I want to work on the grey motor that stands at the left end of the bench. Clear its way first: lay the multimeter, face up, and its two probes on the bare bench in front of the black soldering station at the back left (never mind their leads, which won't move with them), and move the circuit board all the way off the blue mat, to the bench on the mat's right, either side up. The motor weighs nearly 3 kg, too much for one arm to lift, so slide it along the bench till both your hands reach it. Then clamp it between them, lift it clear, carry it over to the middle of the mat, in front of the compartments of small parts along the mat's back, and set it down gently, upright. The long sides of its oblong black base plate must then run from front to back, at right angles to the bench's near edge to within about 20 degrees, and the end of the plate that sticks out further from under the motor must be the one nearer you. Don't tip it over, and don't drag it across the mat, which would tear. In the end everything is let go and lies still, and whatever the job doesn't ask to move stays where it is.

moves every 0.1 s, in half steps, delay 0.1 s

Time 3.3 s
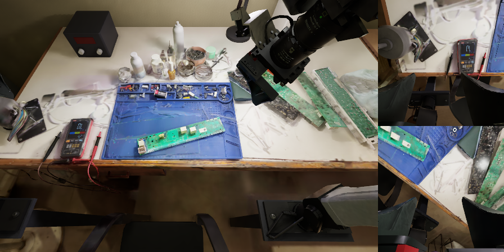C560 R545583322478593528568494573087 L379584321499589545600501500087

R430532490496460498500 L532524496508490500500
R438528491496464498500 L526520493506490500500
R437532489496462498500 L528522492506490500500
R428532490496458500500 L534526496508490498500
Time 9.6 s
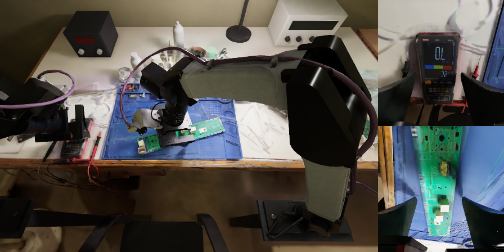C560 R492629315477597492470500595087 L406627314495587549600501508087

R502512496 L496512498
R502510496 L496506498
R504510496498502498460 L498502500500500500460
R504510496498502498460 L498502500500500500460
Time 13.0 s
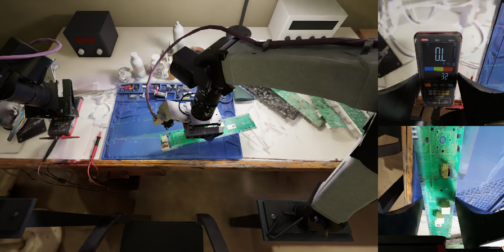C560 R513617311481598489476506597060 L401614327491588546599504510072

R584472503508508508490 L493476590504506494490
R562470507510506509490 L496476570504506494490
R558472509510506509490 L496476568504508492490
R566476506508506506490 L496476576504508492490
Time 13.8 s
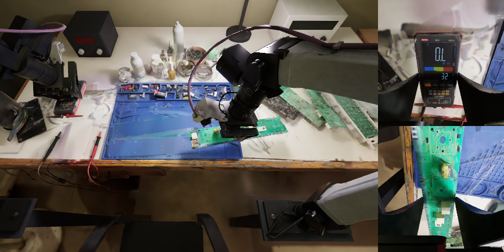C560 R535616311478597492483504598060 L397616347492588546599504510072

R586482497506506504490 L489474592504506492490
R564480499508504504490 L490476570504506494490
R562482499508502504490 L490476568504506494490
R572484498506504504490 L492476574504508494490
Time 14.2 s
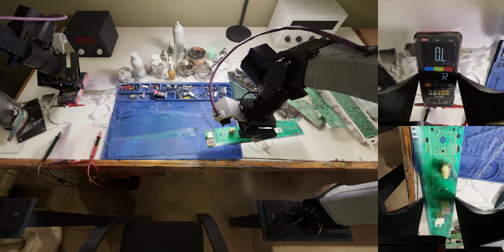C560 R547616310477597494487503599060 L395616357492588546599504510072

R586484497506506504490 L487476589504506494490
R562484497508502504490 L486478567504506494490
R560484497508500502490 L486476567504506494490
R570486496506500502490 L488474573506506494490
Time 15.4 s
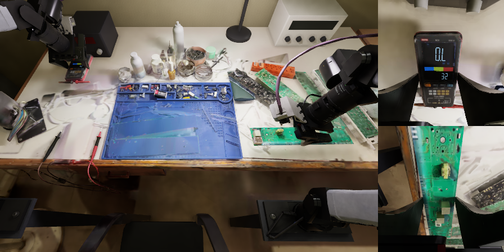C560 R582617308474597497498503600060 L390619386493589546600503509072

R556524493 L492512540506506494490
R540538496 L492520532506504494490
R526546497502498498490 L493514526506504494490
R518540493 L493510516504504494490
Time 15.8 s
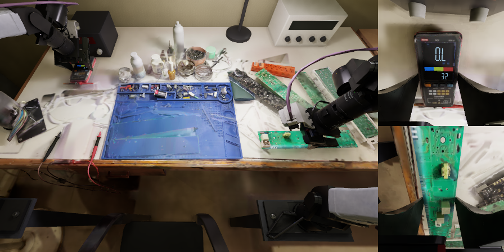C560 R589623308474597499498501600060 L390625390494588547600503508072

R512532493 L492522506
R510526497 L490528501
R510518497 L490522503
R510516495 L490518501
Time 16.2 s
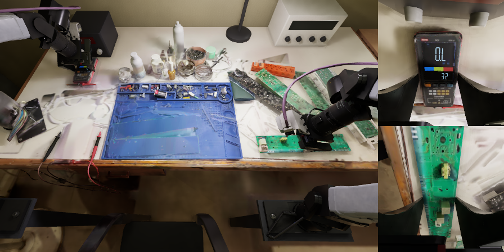C560 R589629308474596498497501600060 L390628391495588548600502507072

R510516497 L490516505
R508520492 L490518503
R507520490 L488520499
R507520490 L488520495
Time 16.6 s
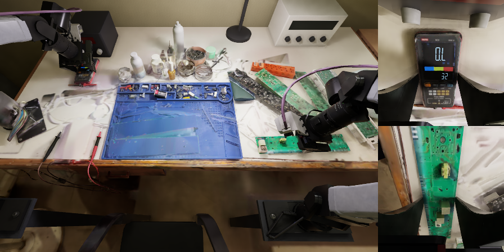C560 R590630308474597499497500600060 L390629392495587550600501507072

R507520488 L488520493
R507520488 L488520493
R507520488 L488520493
R507508488 L488508493494502498490
R507498488 L488498493494502498490
R507498490 L488498495
R508498494 L488498495
R508498494 L488496497
R508498494 L488496497
R508498494 L488496497
R508498494 L488496497
R508498494 L488496497
R508498494 L490496501
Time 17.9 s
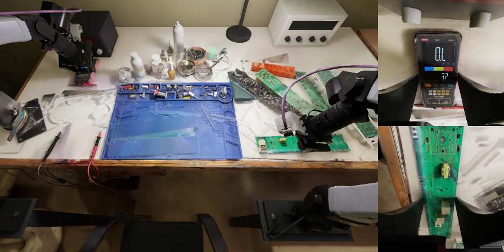C560 R590630308474597499497500600060 L390629392495587549600501507072

R508498494 L490496501
R508498494 L490496501
R508498494 L492496502
R508498494 L492498502
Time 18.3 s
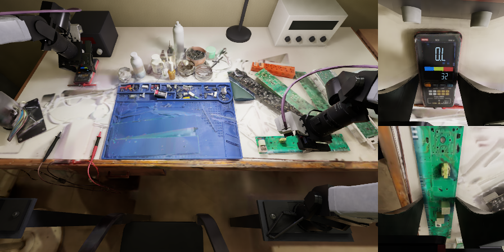C560 R590630308474597499497500600060 L390629392496587549600501507072

R508498494 L492496502
R506498494 L492496502
R506498494 L492496502
R506498494 L492496502
R506498494 L492496502
R506498494 L492496502
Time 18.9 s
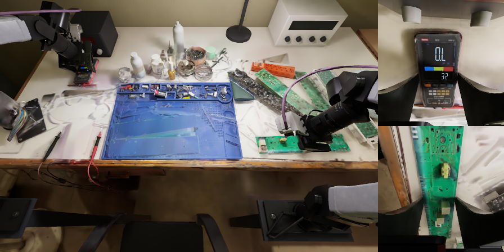C560 R590630308474597499497500600060 L390629392496587549600501507072

R506498496 L492498502
R504498498 L492496502
R504498498 L492498502
R504498498 L492496502
R504498498 L492498502
R504498498 L492496502
R504498498 L492498502
L492496502
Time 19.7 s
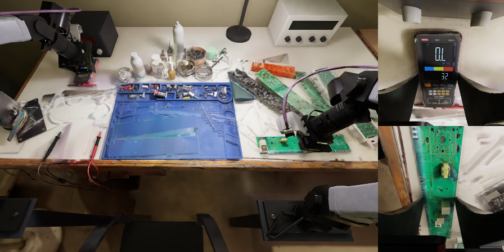C560 R590630307474596499497500600060 L390629392496587549600501507072

L492496502
L492496502
R502498500500500498529 L492496502498500498516
R502498500500500498529 L492496502498500498516
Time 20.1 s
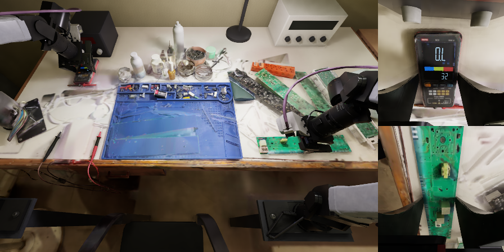C560 R590630307474596499497501600061 L390629392496587548600501507072

R502500502500502498524 L494496506500502498514
R499500510 L497494510
R499500510 L499494510
R499500510 L499494510
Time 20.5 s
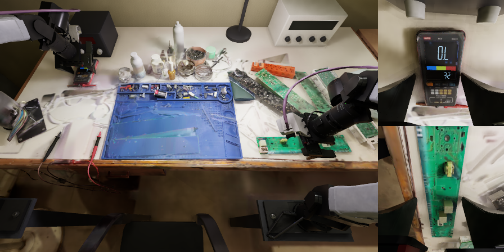C560 R591630306475597497497503600086 L388630391495588547600502507087

R499500510 L499494510
R499482510 L499474510
R499462510 L499454510
R499436512 L501426512506500498500
R503416526512500499500 L503408512508500496500
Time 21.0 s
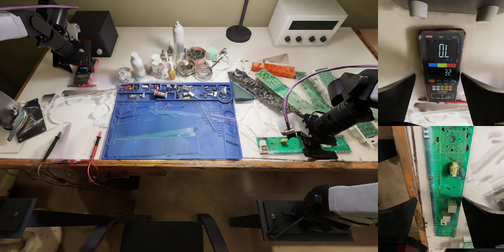C560 R590628304474596492498507600087 L388627390495589545600503507087

R496398532516498499500 L503404490508502496500
R490392532516498501500 L504404470510504497500
R464414534516498505500 L503420444510508497490
R440440539516500509500 L504432424510510497490
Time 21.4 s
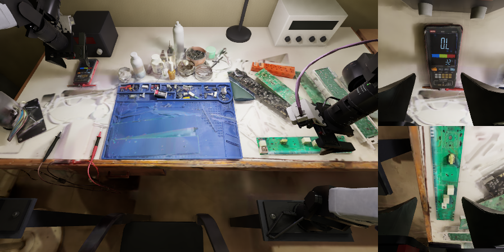C560 R590614305475596493499507600087 L387618387495590544600503506085

R418458534513500515500 L509452416508512496494
R432468526511502515500 L509468438506510496500
R426470526511504517500 L513474439504510496493
R414472527511504519500 L516478429506512496493
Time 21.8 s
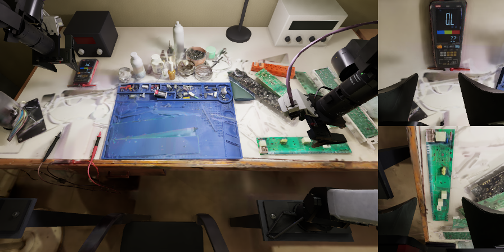C560 R582610307472596494498506600087 L385614375496589546600502504076

R398472531511504521500 L517474413506512496500
R418474530511504519500 L517468437508512496500
R416474530511506521500 L517470439508512496493
R408476531511504521500 L516478431508512496493
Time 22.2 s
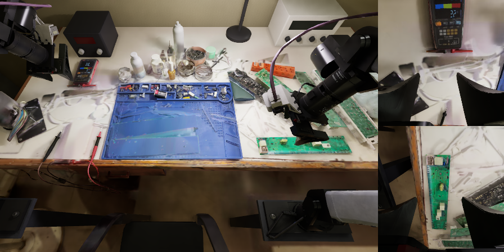C560 R571609309468594494498506600087 L385613364498589546600502501069

R394476530509504525500 L515484413504512496500
R415476523507504522500 L516478435506510496500
R413478521503504522500 L513478437508510496493
R405480525503502522500 L512484429506512496493
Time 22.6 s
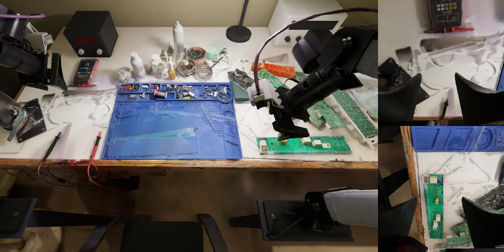C560 R559608312462593497499503600087 L386613352500589546600502497063

R390480526503502524500 L511486414504512498500
R411480519501502522500 L513484439506510496500
R411478517501504522500 L513486437506510496493
R403476521503502522500 L510492426506510496493
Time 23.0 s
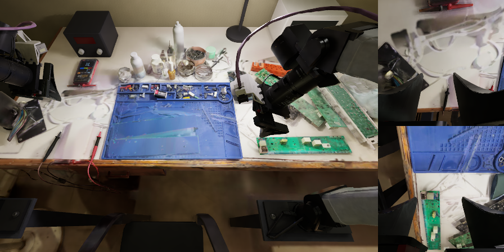C560 R547608315457590498499502600087 L386612340502589546600502493056

R391476520503500524500 L511492412506512496500
R411478513499500522500 L509488436506510496500
R413478511499502522500 L509492436504508496492
R403476517501500524500 L506498424502508498492
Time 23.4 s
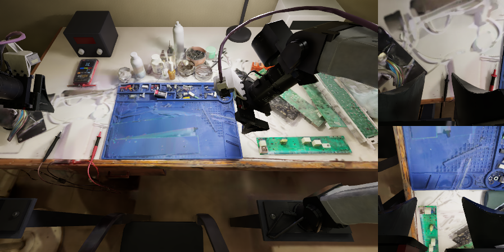C560 R536607317451587499500501600087 L386611329504588548599501488049

R389474518501498526500 L507500408502510498500
R409476511499498522500 L508496434504506496500
R413476507497500520500 L505506446
R415474509499498520500 L501518452502502498500
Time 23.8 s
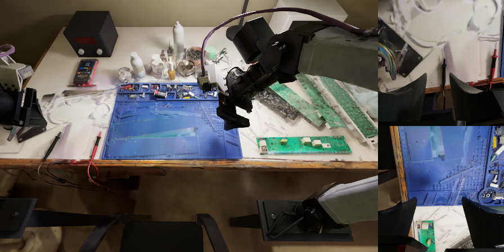C560 R524607320446584500501501600087 L387611317508588547598501482043

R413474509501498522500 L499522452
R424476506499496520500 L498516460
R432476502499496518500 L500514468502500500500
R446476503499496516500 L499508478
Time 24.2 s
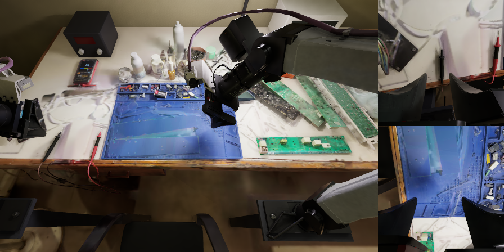C560 R515607322442581501503501600087 L387614310509588547598500481043

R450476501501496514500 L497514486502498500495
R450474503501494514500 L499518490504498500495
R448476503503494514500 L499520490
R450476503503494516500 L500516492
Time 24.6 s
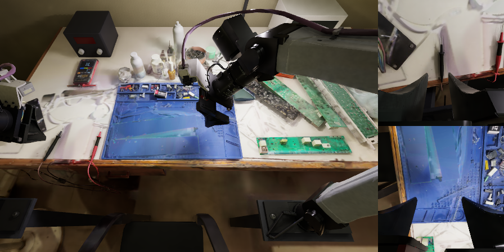C560 R511606322440580501504502600087 L387616308509588546598500480039

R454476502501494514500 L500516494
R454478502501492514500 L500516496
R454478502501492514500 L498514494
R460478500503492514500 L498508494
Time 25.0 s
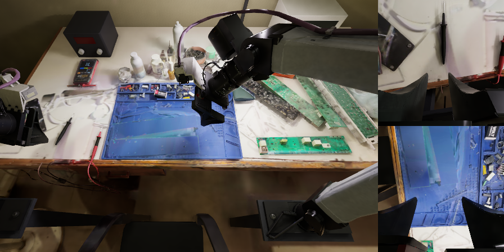C560 R508606323439579501504502600087 L387619308509588546598500481039

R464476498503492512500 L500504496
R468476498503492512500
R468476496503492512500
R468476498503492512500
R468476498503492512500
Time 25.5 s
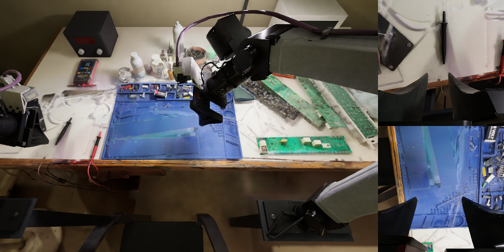C560 R508606323438579501504502600087 L387620307509588546598500481039

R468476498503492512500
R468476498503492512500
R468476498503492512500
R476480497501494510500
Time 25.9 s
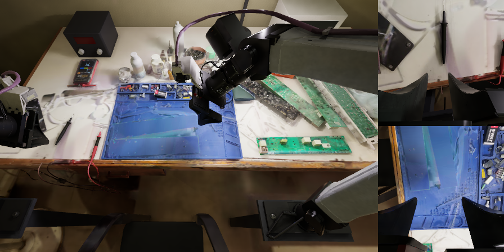C560 R506605323437578501503501600087 L387620307509588548598500481039

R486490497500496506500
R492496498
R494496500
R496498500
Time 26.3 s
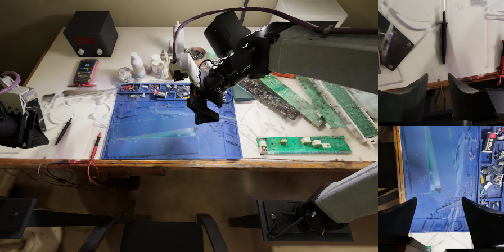C560 R504604323435576500502501600087 L387620307509587548598500481039

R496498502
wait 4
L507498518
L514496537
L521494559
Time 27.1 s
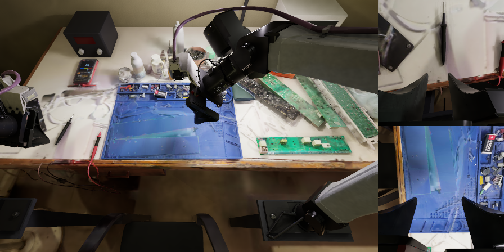C560 R504603323434576500501501600087 L387620308509587548598500481039

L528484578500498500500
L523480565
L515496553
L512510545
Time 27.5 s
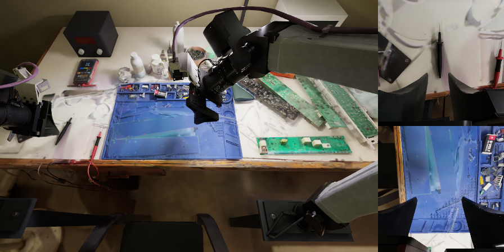C560 R504603323434575500501501600087 L391621316508588547598501482039

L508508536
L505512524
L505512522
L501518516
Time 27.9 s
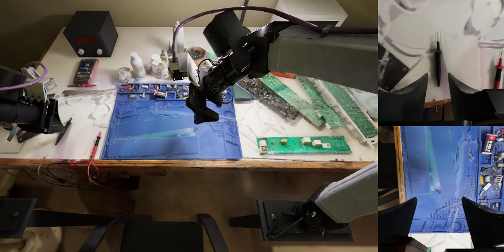C560 R504603323434575500501501600087 L393623320508587548598501482039

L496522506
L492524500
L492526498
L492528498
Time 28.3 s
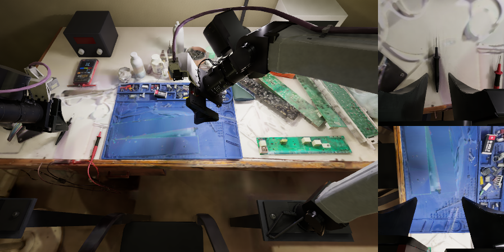C560 R504603323434575500501501600087 L394625321509586550598500482039

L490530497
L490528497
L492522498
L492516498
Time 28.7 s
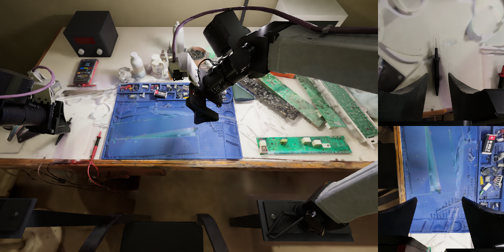C560 R504603323434575500501501600087 L394628321509587549598500482039

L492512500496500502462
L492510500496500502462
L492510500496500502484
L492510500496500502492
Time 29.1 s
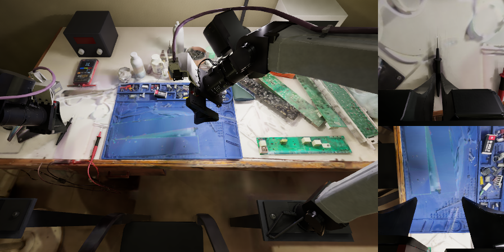C560 R504603323434575500501501600087 L394628321509587549598500482009

L492510500496500502492
L492510500496500502492
L492510500
L494510498
L494510498
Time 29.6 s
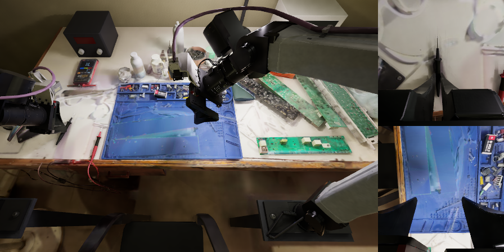C560 R504603323434575500501501600087 L393629321509587549598500482009

L494510498
L494510498
L494510498
L494510498
L494510496
L494510496
L496510496
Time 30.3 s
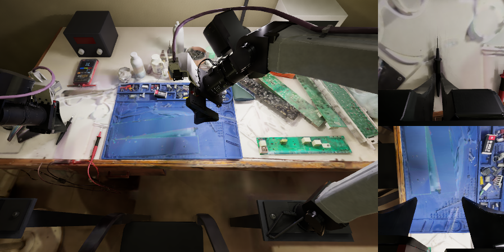C560 R504603323434575500501501600087 L393629322509587549598500482009

L496510496
L494510496
L494508496
L496490496
L496470496
L496436504
L501406516
L503388558512498493492
L501386588519496489492
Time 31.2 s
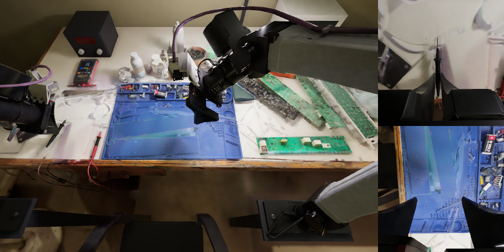C560 R504603323434575500501501600087 L390624319504591541598503483009

L491420598515496491492
L489458594506498494492
L487480587502498496492
L497478562504502496492
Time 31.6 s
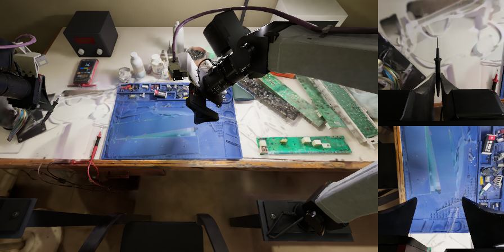C560 R504603323434575500501501600087 L387615334503589546599502488009

L496472566508502494492
L496470580508500494492
L489474596508496494492
L496476570508498494492
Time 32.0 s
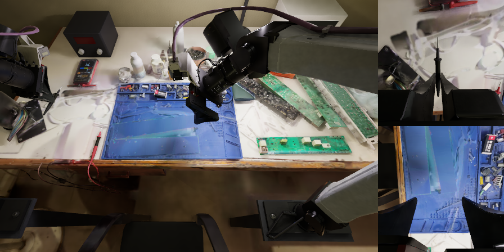C560 R504603323434575500501501600087 L384615344502589545600502491009

L496476568508500494492
L494472580508500494492
L487474595508496496492
L492476568506498496492
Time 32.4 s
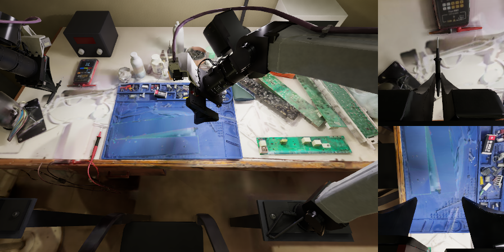C560 R504603323434575500501501600087 L381615355501589546600502493009

L494476566506498496492
L492474576506498496492
L485476593508496496492
L490480566506498496492
